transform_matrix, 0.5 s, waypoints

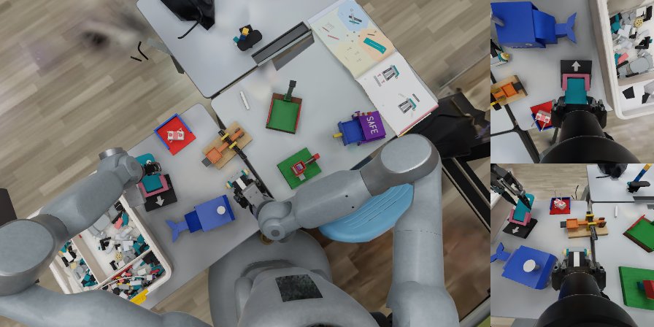R 350 86 21, 42 26 -87, 53 -85 0, 51. L 419 393 54, 12 3 -99, -25 97 0, 68. Camera 257 85 1165, 14 -2 -99, -10 -100 0
right matrix: 0.738 0.531 0.417 0.350 0.463 -0.848 0.260 0.086 0.492 0.001 -0.871 0.021; gripper: 0.051
left matrix: -0.960 -0.251 0.121 0.419 -0.249 0.968 0.027 0.393 -0.124 -0.004 -0.992 0.054; gripper: 0.068

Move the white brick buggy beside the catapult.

right matrix: 0.736 0.535 0.415 0.350 0.466 -0.845 0.262 0.087 0.491 0.000 -0.871 0.019; gripper: 0.066
left matrix: -0.960 -0.250 0.121 0.419 -0.249 0.968 0.027 0.393 -0.124 -0.005 -0.992 0.054; gripper: 0.028
